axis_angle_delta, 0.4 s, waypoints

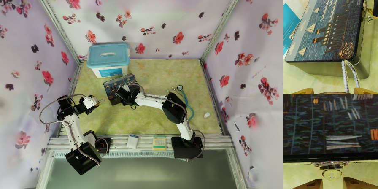R 303 105 75, 52 23 -82, 40 -92 0, 14. L 232 285 185, 69 -56 -46, -72 -54 -43, 29. Camera -165 -3 950, 50 -1 -87, -1 -100 0

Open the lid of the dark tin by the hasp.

right position: 0.4 -0.9 4.7; rotation: 0.33 -0.94 -0.09 13.2; gripper: 1.2
left position: 0.0 0.0 0.0; gripper: 1.9
